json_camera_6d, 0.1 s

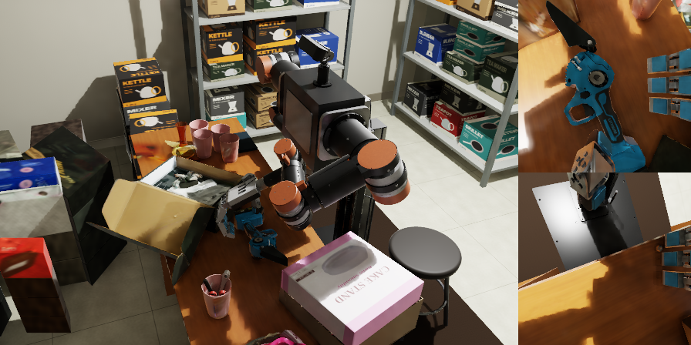R 183 85 2130, 0 70 71, 57 -59 57, 113, tips -100 -44 147, -147 -179 139, -116 -192 139, -88 -211 135. L -45 169 1826, 39 83 41, -77 53 -35, 79, tips -101 54 142, -121 150 144, -91 163 142, -62 177 139. Camera 1305, 0 -83 -56
{"right": {"position": [0.183, 0.085, 2.130], "rotation": [-0.819, -0.410, 0.402, 0.574, -0.586, 0.572], "gripper": 0.113, "thumb": [-0.100, -0.044, 0.147], "index": [-0.147, -0.179, 0.139], "middle": [-0.116, -0.192, 0.139], "ring": [-0.088, -0.211, 0.135]}, "left": {"position": [-0.045, 0.169, 1.826], "rotation": [0.507, 0.182, -0.843, -0.770, 0.535, -0.348], "gripper": 0.079, "thumb": [-0.101, 0.054, 0.142], "index": [-0.121, 0.150, 0.144], "middle": [-0.091, 0.163, 0.142], "ring": [-0.062, 0.177, 0.139]}}

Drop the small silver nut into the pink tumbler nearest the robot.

{"right": {"position": [0.183, 0.082, 2.118], "rotation": [-0.819, -0.409, 0.403, 0.574, -0.585, 0.573], "gripper": 0.112, "thumb": [-0.101, -0.044, 0.146], "index": [-0.148, -0.179, 0.139], "middle": [-0.115, -0.191, 0.139], "ring": [-0.088, -0.211, 0.135]}, "left": {"position": [-0.044, 0.169, 1.826], "rotation": [0.507, 0.183, -0.843, -0.770, 0.536, -0.347], "gripper": 0.082, "thumb": [-0.101, 0.055, 0.141], "index": [-0.121, 0.150, 0.144], "middle": [-0.091, 0.162, 0.142], "ring": [-0.062, 0.176, 0.139]}}
